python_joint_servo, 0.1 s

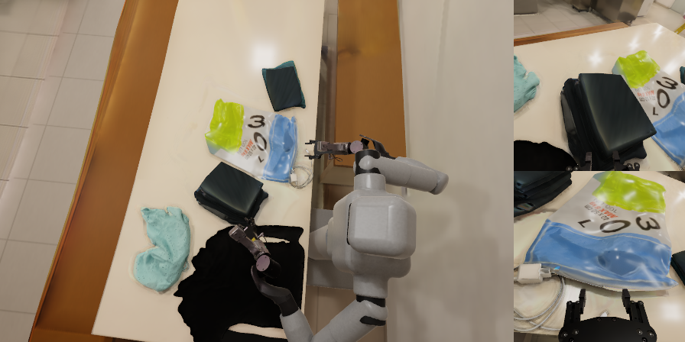R joints -72 -2 38 -122 7 -6 25, 143 -429 105, 80 -12 -58, 6 -96 27, 54. L joints -36 40 57 -113 -83 41 25, 420 -26 201, 45 -64 -62, -65 -71 27, 32. Camera 356 110 1460, 2 -29 -96, -100 -9 0
right.servo_j([-1.257, -0.031, 0.664, -2.123, 0.120, -0.104, 0.439])
right.gripper.move(0.054)
left.servo_j([-0.636, 0.699, 0.996, -1.972, -1.444, 0.714, 0.431])
left.gripper.move(0.032)

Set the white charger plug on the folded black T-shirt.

right.servo_j([-1.278, -0.034, 0.627, -2.089, 0.156, -0.169, 0.474])
right.gripper.move(0.055)
left.gripper.move(0.031)
